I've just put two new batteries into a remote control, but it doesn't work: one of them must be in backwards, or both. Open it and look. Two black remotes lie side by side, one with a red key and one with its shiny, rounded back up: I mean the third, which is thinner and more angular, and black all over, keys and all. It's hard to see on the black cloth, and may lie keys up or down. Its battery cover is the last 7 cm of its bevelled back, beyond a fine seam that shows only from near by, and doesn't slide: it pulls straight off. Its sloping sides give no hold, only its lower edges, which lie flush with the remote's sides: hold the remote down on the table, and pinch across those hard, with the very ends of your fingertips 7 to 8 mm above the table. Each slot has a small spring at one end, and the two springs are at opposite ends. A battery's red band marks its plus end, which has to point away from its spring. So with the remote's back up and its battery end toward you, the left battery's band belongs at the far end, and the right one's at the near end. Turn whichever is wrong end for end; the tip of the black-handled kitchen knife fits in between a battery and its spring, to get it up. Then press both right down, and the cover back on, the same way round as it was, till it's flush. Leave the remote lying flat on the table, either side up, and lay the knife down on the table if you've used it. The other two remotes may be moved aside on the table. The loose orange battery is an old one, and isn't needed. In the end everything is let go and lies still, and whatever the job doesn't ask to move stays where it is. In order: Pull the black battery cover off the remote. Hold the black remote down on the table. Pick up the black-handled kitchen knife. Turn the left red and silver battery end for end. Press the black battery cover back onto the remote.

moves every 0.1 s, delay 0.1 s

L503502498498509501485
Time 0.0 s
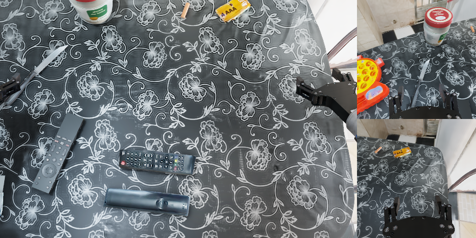C573 R575686327478559578597503525071e568677206 L417684329522559577596499473071e426677210

L507504496496518502485
L506507494494529505490
L510508491493536506500
L507509491493539508500e430457529
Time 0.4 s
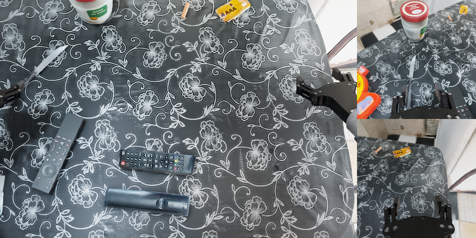C573 R575686327478559578597503525071e568677206 L422686326543565563583499444056e411671214

L509510491494541509500e428440535
L504513490494542512500
L504513489495542512500
L504510491498542513500
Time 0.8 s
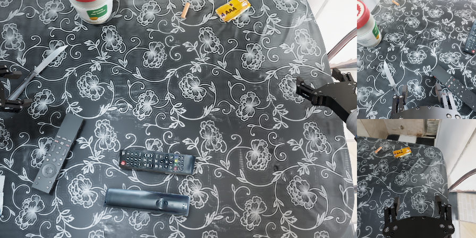C573 R575686327478559578597503525071e568677206 L429690322563574524536500407056e386650227

L504510490500545514500e491417564
L503511489502550515500e508417569
L500511488503555516500e524413574
L497511489506560517500e537419572
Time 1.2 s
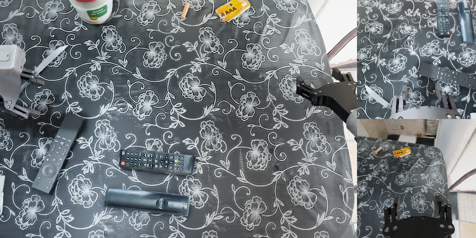C573 R575686327478559578597503525071e568677206 L437695317558581491484501401056e384627248

L494510490509565518500e546428567
L491509493512566518500e547443554
L493507495513562516500e542461539
L504506496511550509500
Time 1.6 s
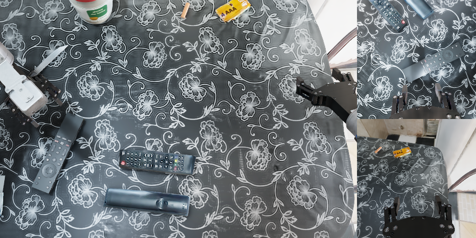C573 R575686327478559578597503525071e568677206 L437700313528591469423502436056e393612265

L512511491508544504500
L515514489507542501500
L517514489507540500500
L514517489504534499500e511502506
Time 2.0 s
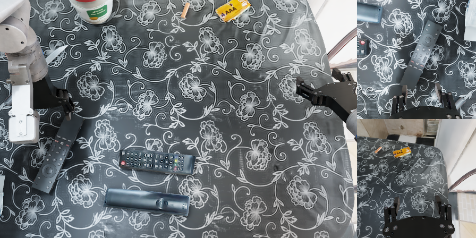C573 R575686327478559578597503525071e568677206 L440704311501596473400499496056e401609271

L515520489500529499500e514505507
L507517492500521501500
L508514493499515499500
L505508495499508499500
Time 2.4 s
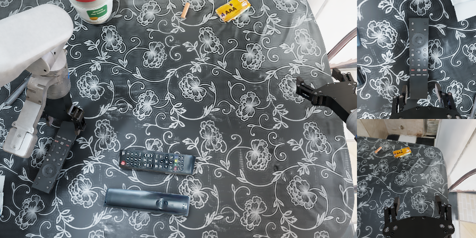C573 R575686327478559578597503525071e568677206 L444711308491597477406499533056e405612273

L504503497
hold
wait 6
L499506500
L499511500500499500500
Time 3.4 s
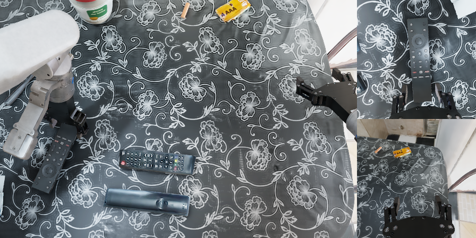C573 R575686327478559578597503525071e568677206 L445713307491597477407500537056e405614273

L498512499
L499507500
L500506500e504496502
L500506500e505495503
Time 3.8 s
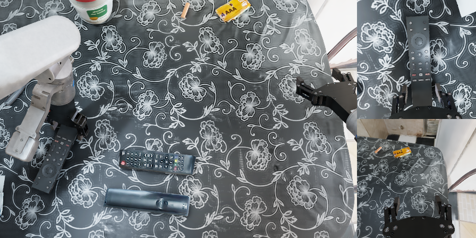C573 R575686327478559578597503525071e568677206 L445717307491597476407501536056e405616273

L497505501
L498505502
L499506501
L500506500
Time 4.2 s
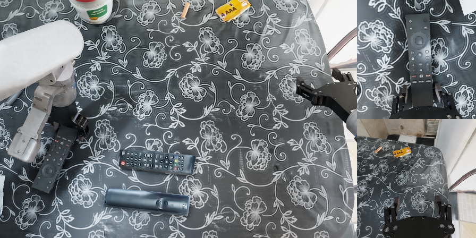C573 R575686327478559578597503525071e568677206 L445719307491597477407500537056e407616274

L499504500500499500495e504496502
L499502500500499500495e503494502
L498500501500500501495
L499500501500500500495
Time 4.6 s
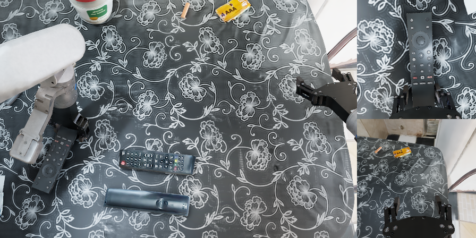C573 R575686327478559578597503525071e568677206 L445720307491597476407500536051e408615274

L499500501500500500495
L498500500500500500495
L499500500500500500495
L499500500500500500495
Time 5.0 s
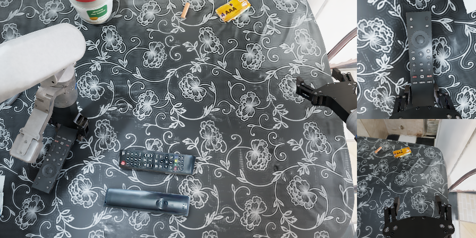C573 R575686327478559578597503525071e568677206 L445720307491597477407500536045e408615274

L499500500500500500495
L499500500500500500495
L500500499500500500495
L500500499500500500495
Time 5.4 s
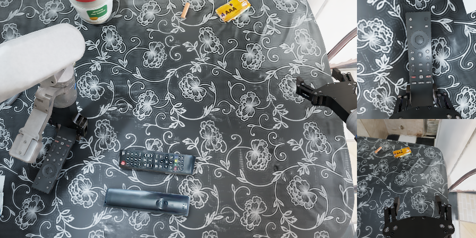C573 R575686327478559578597503525071e568677206 L445720307491597477407500536041e408615274

L500500500500500500495
L500500500500500500507
hold
hold
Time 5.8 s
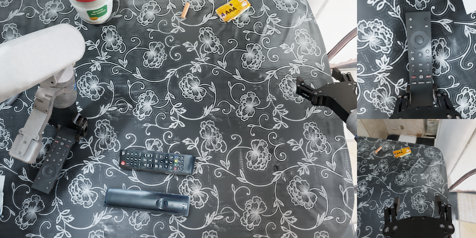C573 R575686327478559578597503525071e568677206 L445720307491597477407500536041e407615274

hold
L500492500
L500484500
L502470503502501500500
L505460503504502499500
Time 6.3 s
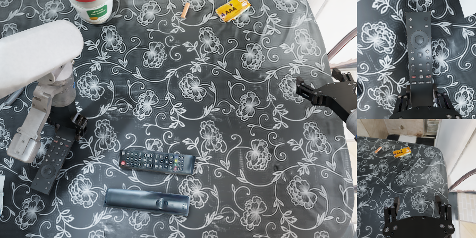C573 R575686327478559578597503525071e568677206 L445716306492597476407501536041e406612274

L517450506511508496500
L527446508516513493500e481464488
L537444508518516488500e479472484
L539445508519517487500
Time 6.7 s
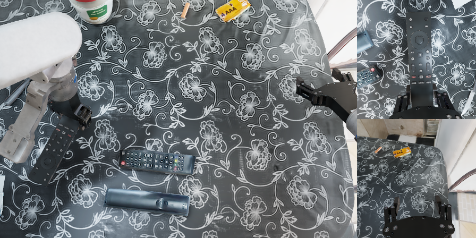C573 R575686327478559578597503525071e568677206 L453697309496600493412500548041e400600270

L543449507521518484500
L547452507521520481500
L550460505520522477500
L551468504520523474500
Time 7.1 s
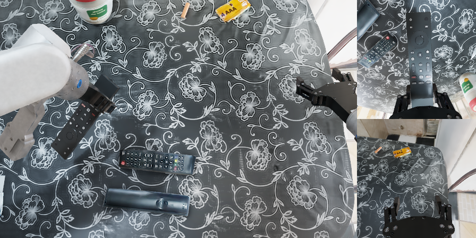C573 R575686327478559578597503525071e568677206 L471677314521595522429499571041e391599263

L550481501517523471500e478522479
L548490501515524470500e485518484
L542503501512524471500
L540510503510523470500
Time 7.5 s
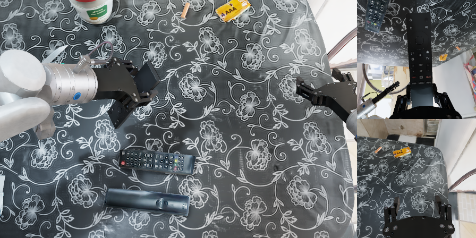C573 R575686327478559578597503525071e568677206 L492668317566569530459499591041e385609256

L535519503506521471500
L533524502503521472500
L521532502501516478500
L511538501500512484500
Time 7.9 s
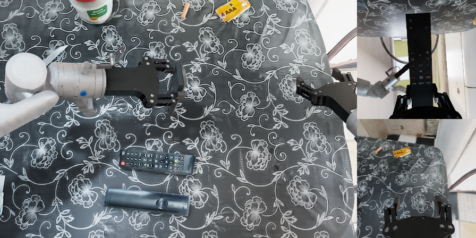C573 R575686327478559578597503525071e568677206 L506674318594531510489499599041e390622260

L504532501499507489500
L503525501499504493500
L501512501500502496500
L502503501
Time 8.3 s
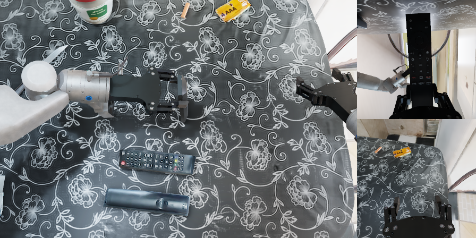C573 R575686327478559578597503525071e568677206 L508685318598518500500500600041e399634264

L502498501
L502498501
L502498501
hold
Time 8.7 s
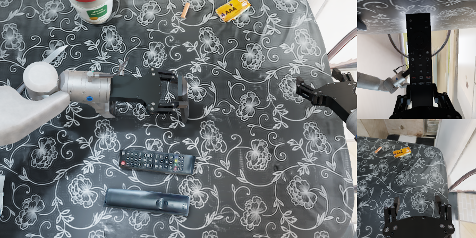C573 R575686327478559578597503525071e568677206 L508686318599517500500500600041e400635264

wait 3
L500505500
L500509500
R487502499501493500460 L493508499500500502500
R473504498502486500460 L485507499500500504500
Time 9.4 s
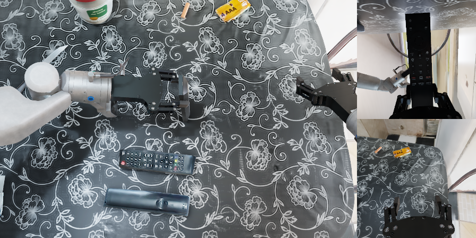C573 R573686327475558578596503529060e568677205 L508686318599516500500499600041e400634264

R457509496503479500460 L477509500500500510500
R447511494504473501460 L473510501500500515500
R441513493503470502471 L470512501501500523500
R440513494503469501487 L468514501501500528500
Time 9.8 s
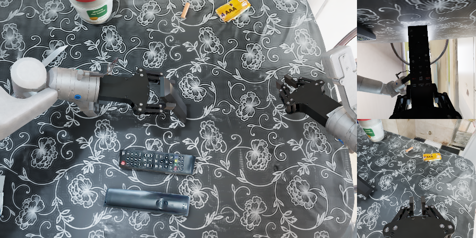C573 R555688325451553569582502557007e572675205 L500689318595531500500500600041e396630263

R437511495504468502500 L468516501502500531500
R438511495504468503500e528490529 L468518502502500532500
R438512497503470503500e526488536 L471520502502500531500
R442515497502471501500 L473524502502500531500
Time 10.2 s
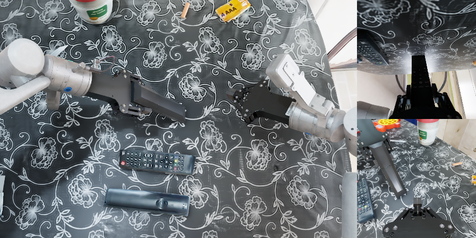C573 R528693321422547542548502588000e579673213 L487697318572569500500500600041e393617264

R440514499502473502500 L479526500502501528500
R500500500500500500500 L500500500500500500507
R500500500500500500500 L500500500500500500500
R495507495500495499500 L489507502500499507500
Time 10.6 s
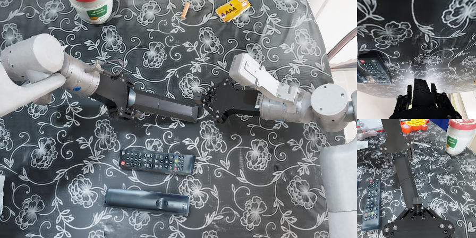C573 R516697319414545525528501596000e580671224 L482703318555583500500500600037e397613268

R489503499500496500500 L498503501501501504507
R500498502
hold
L498501501500499501507
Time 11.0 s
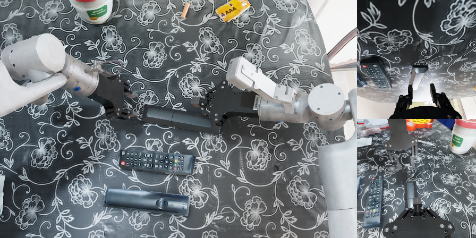C573 R514698318414546521525501597000e581671224 L481704318552586500500500600034e397612268

L498501501
hold
L499500500500500500507
hold
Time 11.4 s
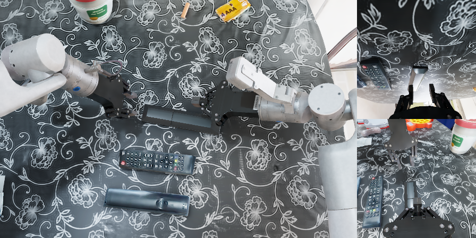C573 R514698318414546522525501597000e581671224 L481704318551586500500500600031e397612268

hold
L500499500500500500507
hold
hold
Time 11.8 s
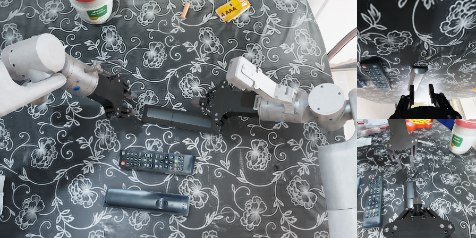C573 R514698318414546522525501597000e581671224 L481704318551586500500500600028e397612268

L500500500500500500507
hold
hold
L500500500500500500507
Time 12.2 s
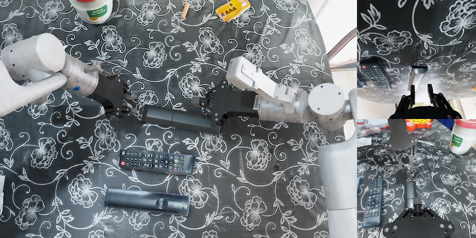C573 R514698318414546522525501597000e581671224 L481704318551586500500500600025e397612268

hold
hold
L500500500500500500507
hold
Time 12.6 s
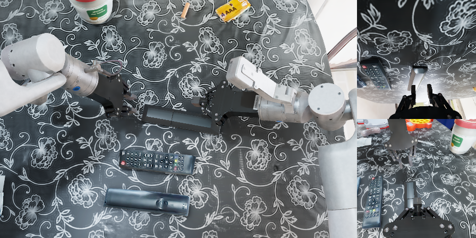C573 R514698318414546522525501597000e581671224 L481704318551586500500500600022e397612268

hold
hold
hold
L505502499500502505535
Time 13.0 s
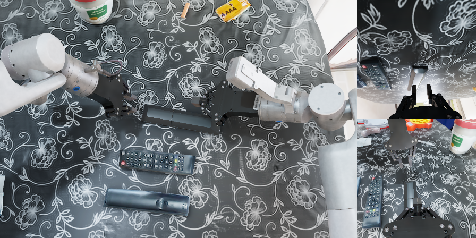C573 R514698318414546522525501597000e581671224 L481704318551586500500500600020e398612269

L509504499501504510535
L518506499502508516525
L520508499502509520507
L524509498504510521500e563480524
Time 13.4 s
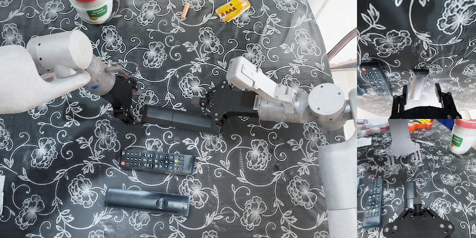C573 R514698318414546522525501597000e581671224 L485707318532595497508501600055e411609275

L523511499505510522500e569480519
L518513501504508519500
L515515500503505514500
L508516500502502509500
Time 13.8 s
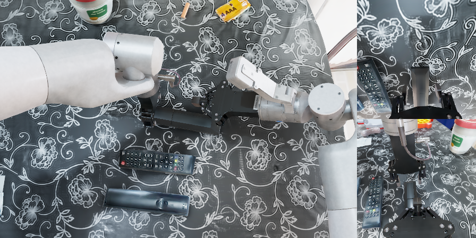C573 R514698318414546522525501597000e581671224 L492712318506600499518500598055e431605282

L507514497501501505500
L502512498e514502500
L502511499e510502500
L500510502
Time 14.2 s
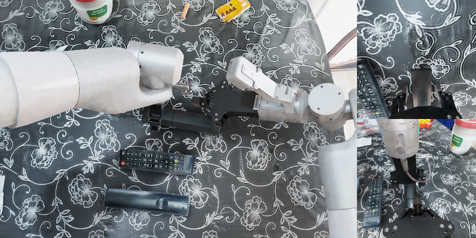C573 R514698318414546522525501597000e581671224 L494717317501600500518500598055e439607283

L501510501
L501508499500501500495
L501503499500501500495
L501501500500500500495
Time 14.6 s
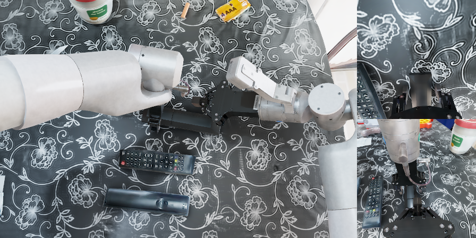C573 R514698318414546522525501597000e581671224 L494719318501600500519500598053e440608283

L501501500500500500495
L501501500500500500495
L501501499500500500495
L500501499500500500495
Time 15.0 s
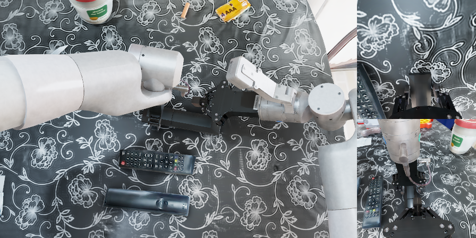C573 R514698318414546522525501597000e581671224 L494719318501600500519500598046e440608283

L500500500500500500495
L500500500500500500495
L500500500500500500495
L500500499500500500495
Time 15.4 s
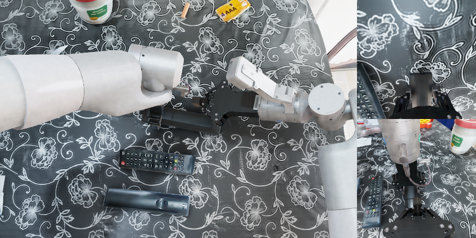C573 R514698318414546522525501597000e581671224 L494719318501600500519500598041e440608283

L500500499500500500495
L500500500500500500495
L500500500500500500507
hold
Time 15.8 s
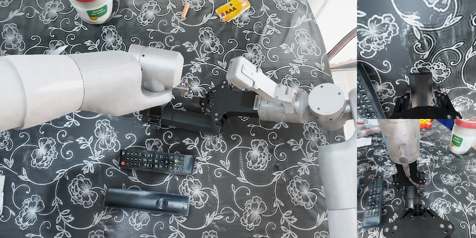C573 R514698318414546522525501597000e580671224 L494719318501600500519500598041e440608283

hold
hold
R492503500500497500500 L496498500
R485505500500495501500 L491495501
R474507501500492501500 L480496503500496500500
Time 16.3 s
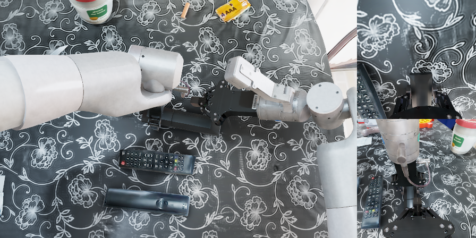C573 R512699319413546520523501597000e580671226 L493719317501600500519500598041e438608283

R469509501500490501500e503492524 L473496505500493500500
R464509502501489501500e503489529 L468498504500491500500
R469514503501490499500 L466498505501491500500
R468513503500491500500 L469498504500492500500
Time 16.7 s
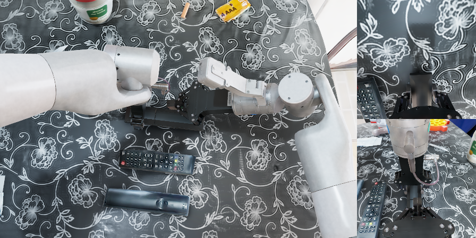C573 R500703318411544508510501600000e578669235 L482719317501600500510500600041e430607282

R467514502500492501500e488493525 L474498504500493500500
R474514502500495501500e494493519 L482500503501495500500
R483517501 L487502502501497500500
R488513500 L494503501
